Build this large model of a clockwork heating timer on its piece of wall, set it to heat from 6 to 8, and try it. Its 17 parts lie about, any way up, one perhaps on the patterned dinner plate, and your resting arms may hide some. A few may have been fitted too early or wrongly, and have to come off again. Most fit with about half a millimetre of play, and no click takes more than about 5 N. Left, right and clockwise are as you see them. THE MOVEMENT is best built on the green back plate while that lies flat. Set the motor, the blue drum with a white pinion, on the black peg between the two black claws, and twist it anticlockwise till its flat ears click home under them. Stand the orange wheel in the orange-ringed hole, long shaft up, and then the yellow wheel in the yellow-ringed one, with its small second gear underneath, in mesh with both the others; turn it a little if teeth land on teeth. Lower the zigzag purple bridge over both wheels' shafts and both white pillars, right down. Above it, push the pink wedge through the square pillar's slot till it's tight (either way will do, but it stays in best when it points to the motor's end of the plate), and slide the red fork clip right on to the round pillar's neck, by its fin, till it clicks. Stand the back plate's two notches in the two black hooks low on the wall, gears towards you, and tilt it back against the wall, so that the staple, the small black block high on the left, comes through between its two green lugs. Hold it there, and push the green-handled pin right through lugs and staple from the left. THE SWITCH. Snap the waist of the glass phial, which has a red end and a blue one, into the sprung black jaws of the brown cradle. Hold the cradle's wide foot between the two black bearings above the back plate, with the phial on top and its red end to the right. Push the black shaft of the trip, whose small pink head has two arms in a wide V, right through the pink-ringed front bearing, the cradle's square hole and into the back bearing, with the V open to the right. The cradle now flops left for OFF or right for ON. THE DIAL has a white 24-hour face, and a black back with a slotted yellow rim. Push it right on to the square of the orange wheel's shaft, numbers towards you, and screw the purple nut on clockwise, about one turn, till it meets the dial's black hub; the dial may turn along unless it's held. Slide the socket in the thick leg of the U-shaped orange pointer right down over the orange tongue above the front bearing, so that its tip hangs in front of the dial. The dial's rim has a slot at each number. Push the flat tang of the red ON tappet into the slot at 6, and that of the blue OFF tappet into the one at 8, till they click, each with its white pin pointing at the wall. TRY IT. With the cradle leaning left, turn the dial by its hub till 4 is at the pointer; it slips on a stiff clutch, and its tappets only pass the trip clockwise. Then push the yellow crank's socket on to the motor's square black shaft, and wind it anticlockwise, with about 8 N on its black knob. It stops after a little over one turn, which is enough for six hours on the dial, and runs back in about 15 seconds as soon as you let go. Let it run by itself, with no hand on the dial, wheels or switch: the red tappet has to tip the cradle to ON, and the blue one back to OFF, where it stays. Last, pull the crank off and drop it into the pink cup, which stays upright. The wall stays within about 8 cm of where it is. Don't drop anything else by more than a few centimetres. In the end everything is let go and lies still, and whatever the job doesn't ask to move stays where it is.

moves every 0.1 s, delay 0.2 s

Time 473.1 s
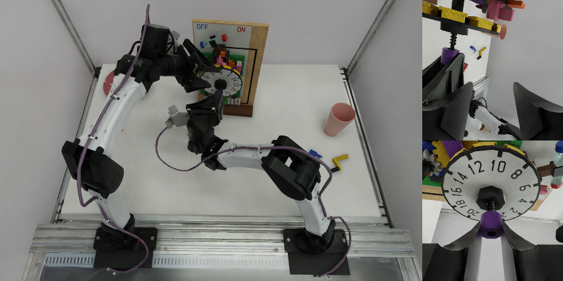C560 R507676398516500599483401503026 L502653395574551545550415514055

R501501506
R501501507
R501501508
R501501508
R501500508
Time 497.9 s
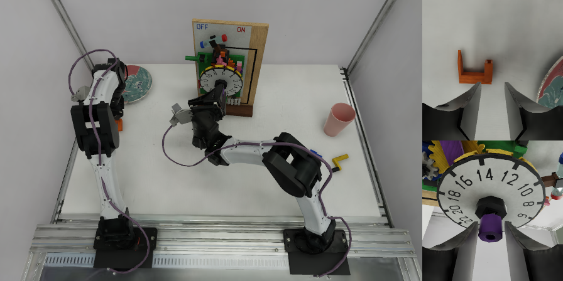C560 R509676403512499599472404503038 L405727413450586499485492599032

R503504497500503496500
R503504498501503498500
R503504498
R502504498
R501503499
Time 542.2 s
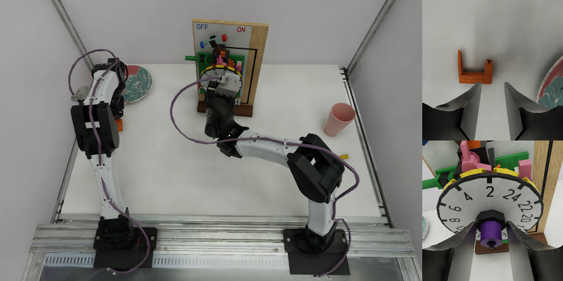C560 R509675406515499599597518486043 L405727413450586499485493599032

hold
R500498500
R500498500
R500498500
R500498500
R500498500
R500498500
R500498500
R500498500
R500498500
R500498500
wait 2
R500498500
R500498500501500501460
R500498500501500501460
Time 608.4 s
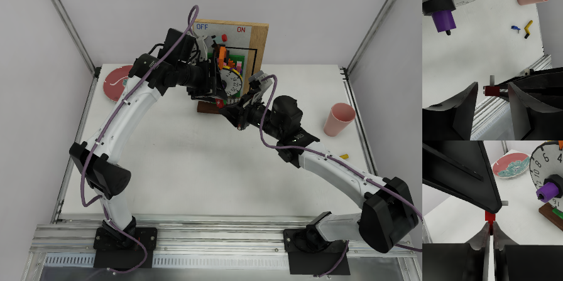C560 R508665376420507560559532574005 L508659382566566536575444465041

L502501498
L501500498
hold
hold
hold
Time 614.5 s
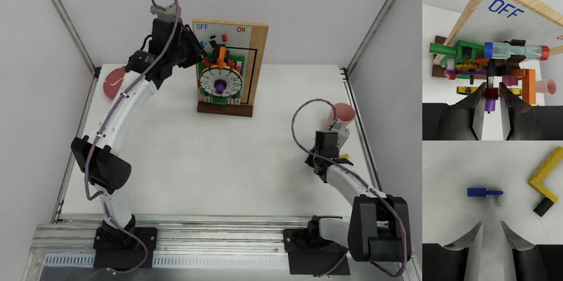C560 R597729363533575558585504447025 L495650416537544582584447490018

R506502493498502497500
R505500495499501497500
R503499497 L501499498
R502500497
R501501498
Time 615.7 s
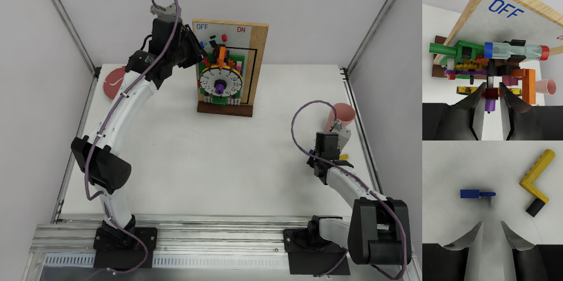C560 R599729362537573557584500446025 L495650416537544582584447490018

hold
L499502499501501500490
L499505499502502500490
L499504499503502500490
L499493499505502499490
L500487499505502499490
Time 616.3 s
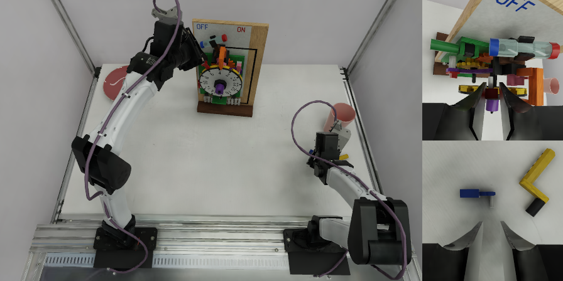C560 R599729362537573557584500446025 L495654416537546581585448491018

L500487499504502499490
L499487499504501499490
L500486499504501499490
L499487499504501499490
L499487499504501499490
L499489499504501499490
L500492500
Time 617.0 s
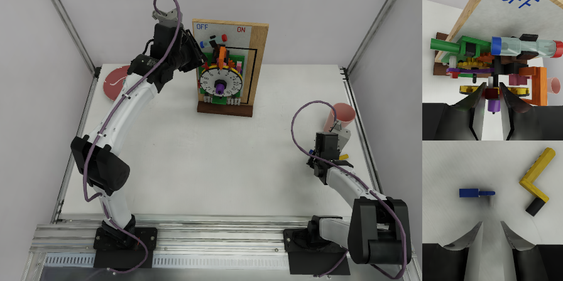C560 R599729361537574557584500446025 L495654416538545581585447490018

L500497501
L500504501
L500507502
L500508501
L500507501
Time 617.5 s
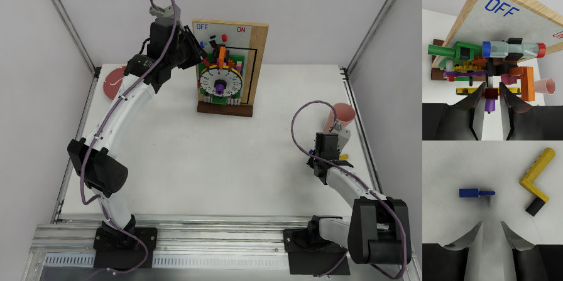C560 R599729361537574557584500446025 L495650415539541582583447487018

L500507501
L500506501
L500506501
L500506501
L500506501
L500505501
L500504501
L500503501
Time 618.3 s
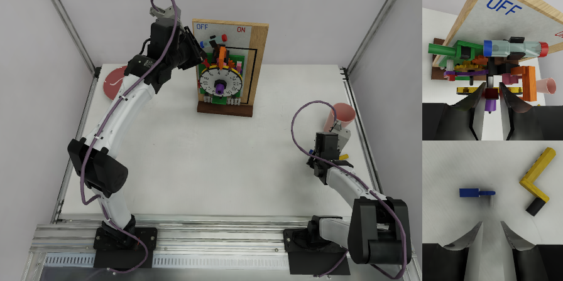C560 R599729361537574557584500446025 L495651415539541582584447487018

L500503501
L500503501
L500505502
L500508502
L500507502
L501504502
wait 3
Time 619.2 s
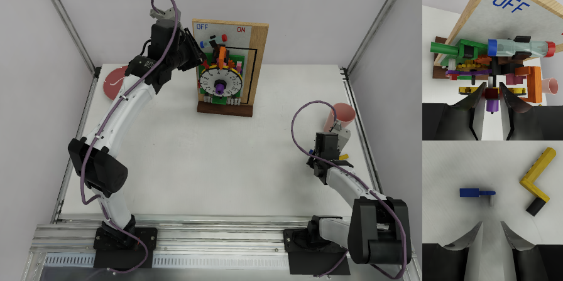C560 R599729361537574557584500446025 L494652415539542582584447488018

L502501501
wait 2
L502500500
L503500499
L503501499
L503502500
L503504500
L504505499
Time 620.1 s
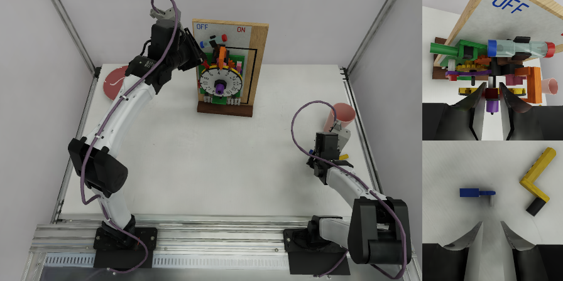C560 R599729361537574557584500446025 L494652416539542582584447488018

L505507499
L505510498
L505509496
L505509495497500501490
L500500500500500500490
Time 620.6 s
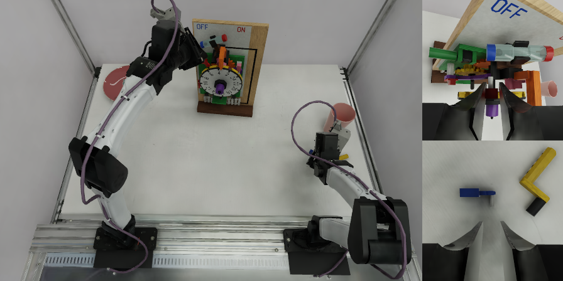C560 R599729361537574557584500446025 L495652417539539584583446487018

L500500500
hold
hold
L500498499
L500497499
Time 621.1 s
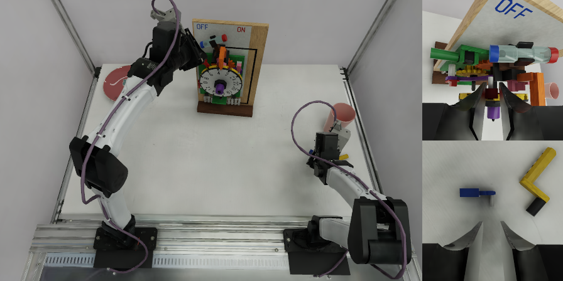C560 R599729361537574557584500446025 L495654418538539584584447487018

L500497499
R503505505501500500495 L499495499
R506510509502501499495 L498493499
R508512512 L497491499
R507506511504501499500 L498491499
R507500514506500499500 L497491497499501499490
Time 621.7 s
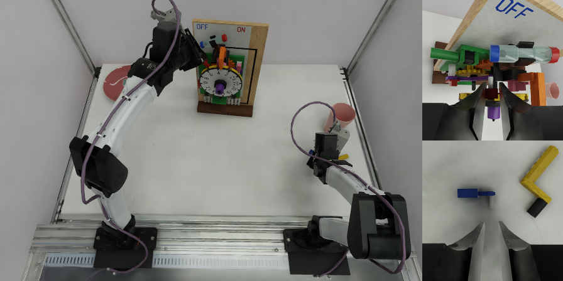C560 R599732362537575555584499446021 L495654418538540584584447487018

R506498515506500499500 L496491497499501498490
R506501514505500499500 L495491496498502497490
R505502511504500499500 L495492496498502496490
R505500512504500499500 L494493494497502494490
R505500512504500500500 L494494493496502493490
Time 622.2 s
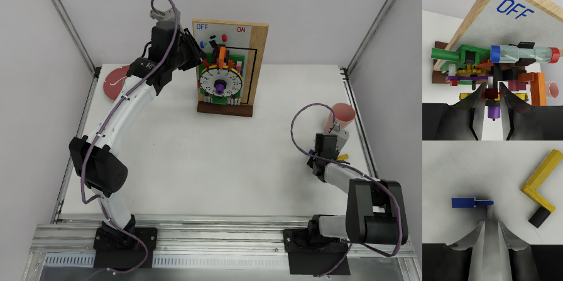C560 R601736364538574555584498445021 L494654418539540583583446487018

R505500512504500500500 L494495492495502492490
R504499509503500500500 L495495492496502493490
R503500506 L496493491497501495490
R502500503 L498492491499501496490
R501500502 L499491491499501497490
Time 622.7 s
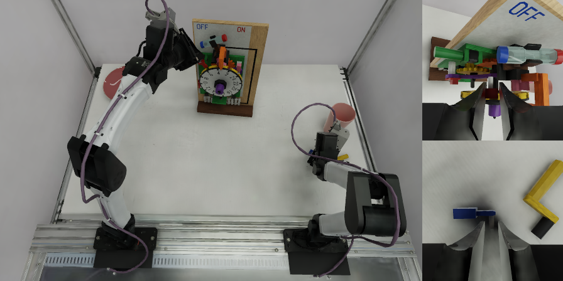C560 R602736367538572558583500445021 L492655418542541581580441488018

L499491491
L499490491
L499490491
L498491491
L499492492
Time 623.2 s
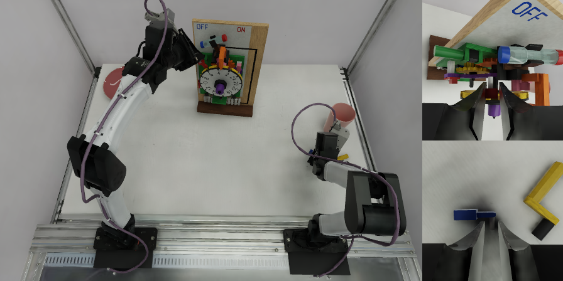C560 R603736367538572558583500445021 L492655418543541581579440489018

L499495497
L499500502
L500503505
L500503505
L500503505
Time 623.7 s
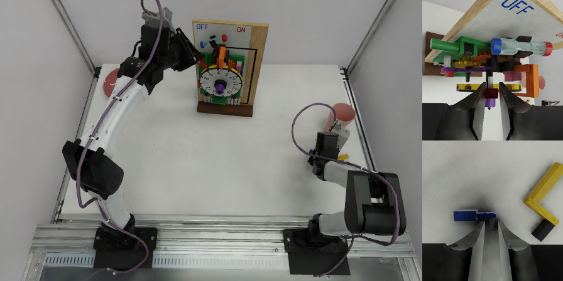C560 R603736367538572558584500445021 L492652415545541580578438488018

L500503505
L500502505
L500502505
L500502504
L500502504
L500501503
L500499503
L500497502
L500497502
L500496501
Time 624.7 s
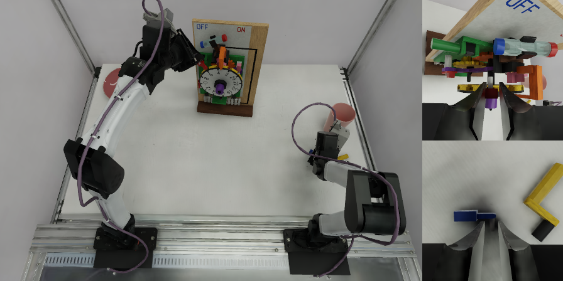C560 R603736367538572558584500445021 L492653415545542579578439488018

L500497501
L500497500
R500500500500500500479 L500498500
R500500500500500500479
R501500500500500500488
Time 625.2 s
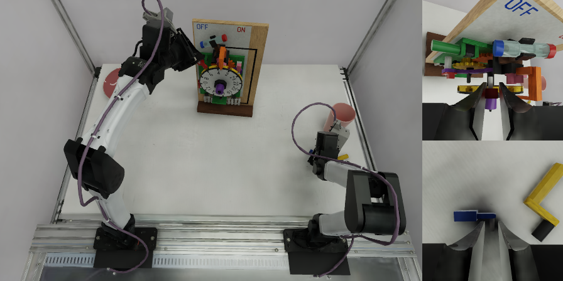C560 R603736367538572558584500445012 L492653416544541580578439488018

R501500500500500500495
R501500500500500500496
R501500500500500500496
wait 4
R500487500
R499475501
R487463514504495504496
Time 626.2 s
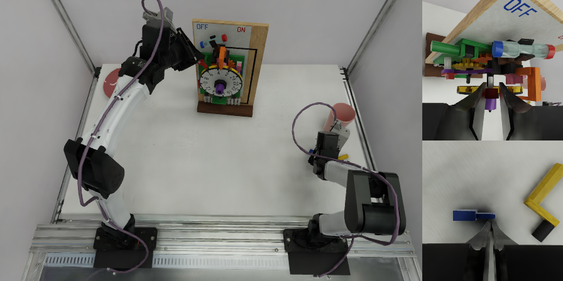C560 R603736367538572558584500445005 L492652416544541580578438488018

R475453529511491508495
R459449543515485513496
R446449548517481516496
R435446548518478519496
R430442547518477521496
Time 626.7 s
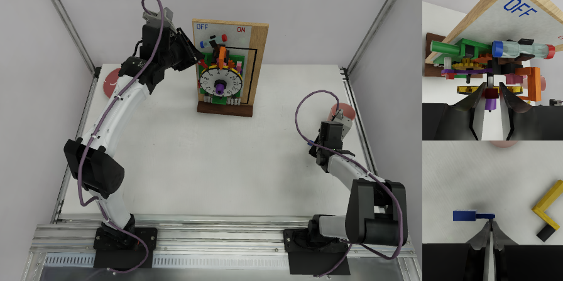C560 R596723376526571565588510454005 L492652416544541580578438488018

R427439541517476522496
R425438536516475522496
R423438528515474522496
R421437523514473522496
R419437520514471523496
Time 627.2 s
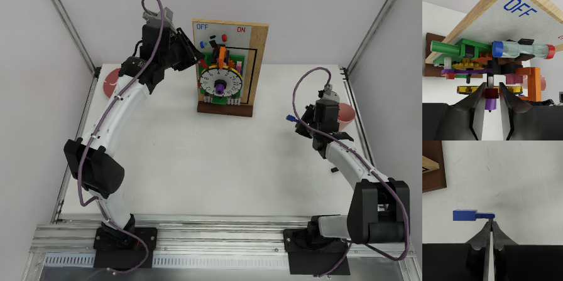C560 R576706390495561579592533480005 L492652416544541580578438488018

R417435520514470523496
R415436516513468523496
R414433513514467523496
R415430506515466522496
R417428499516465522496
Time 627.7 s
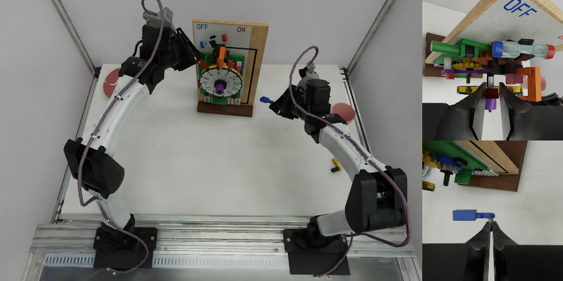C560 R550689398457548577583554513005 L492652416544541580578438488018

R420429491516464521496
R423430484515463521496
R444445484512472516496
R464460486510481511496
R481472488508489508496
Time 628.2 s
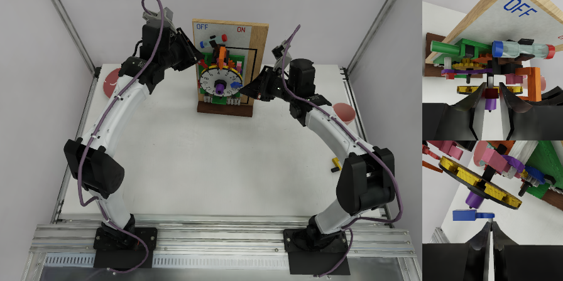C560 R524671400423528558559566546005 L492652416544541580578438488018

R487477492507493506496
R489478494507495505496
R490480495506496505496
R491482496506496504496
R493484496505497503496
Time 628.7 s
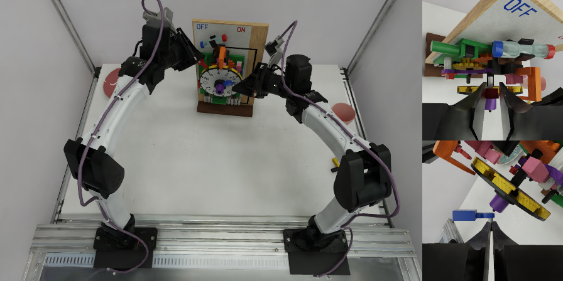C560 R519667398417521551550568554005 L492652416544541580578438488018

R496488498504499502496
R499493500
R501497500
hold
hold
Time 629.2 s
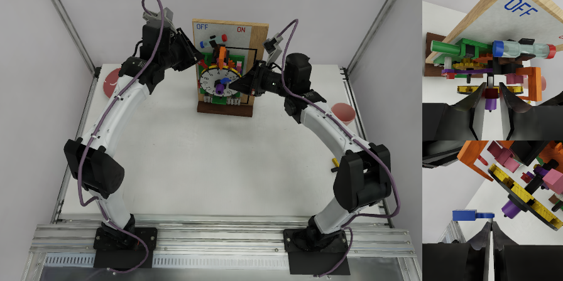C560 R517663397414516549546567558005 L492653416544541580578439488018

hold
L500500500
L501502500
L501502501
L501502501
L502500501
L501499501
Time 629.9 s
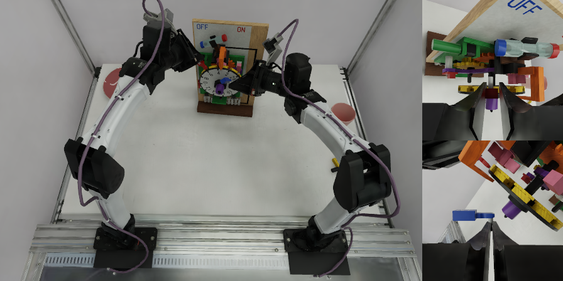C560 R517663397414516549546567559005 L492654416544542579578439488018

L501498501
R500502500 L501497501
R500504500 L501498501
R500504500 L501498501
R500504500 L501498501
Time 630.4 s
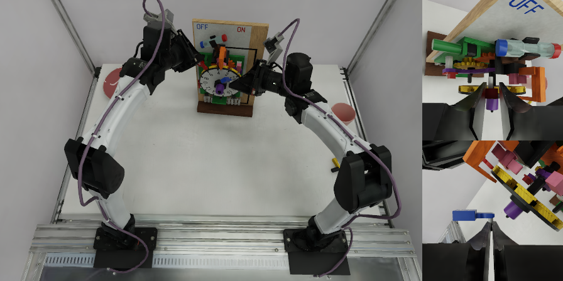C560 R517662397414515549546567559005 L492654416544542579578439488018

R500504500
R500503500
R500503500
R500503500
R500502500
R500502500
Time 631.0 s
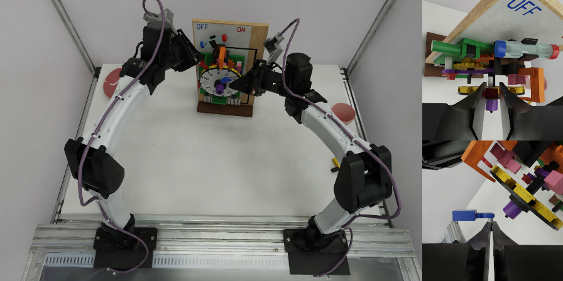C560 R517662397414516549546567559005 L492654416544541580578439488018

R500502500
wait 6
L502500500
L503500500
L504502500
L504503500
L506504499
L507506499
L507507498
L506508498
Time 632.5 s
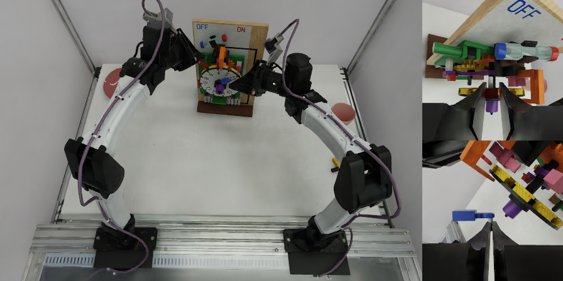C560 R517662397414516549546567558005 L492653417543540581578439488018

L505509497
L505510497
L505510497
L505510497
L504509497
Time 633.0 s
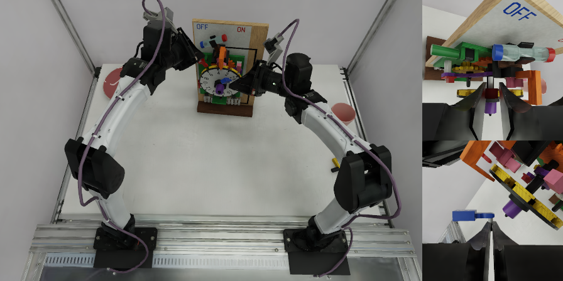C560 R517662397414516549546567558005 L492653417544539581578439488018

L503505498
L502506497
L502505497
L502505497
L502505497
